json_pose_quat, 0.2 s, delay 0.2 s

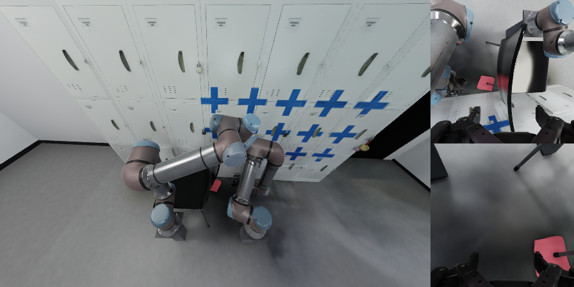R 352 -219 -184, -7 32 -95, 42 87 26, 88. L 262 -74 473, 22 30 -93, 2 95 31, 88. Camera -220 -28 1049, 71 1 -71, 2 -100 0
{"right": {"position": [0.352, -0.219, -0.184], "rotation": [0.071, -0.207, -0.964, -0.149], "gripper": 0.088}, "left": {"position": [0.262, -0.074, 0.473], "rotation": [0.108, 0.029, 0.982, 0.154], "gripper": 0.088}}

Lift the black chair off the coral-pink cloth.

{"right": {"position": [0.368, -0.201, -0.203], "rotation": [0.061, -0.205, -0.966, -0.147], "gripper": 0.082}, "left": {"position": [0.259, -0.062, 0.447], "rotation": [0.109, 0.033, 0.981, 0.154], "gripper": 0.067}}
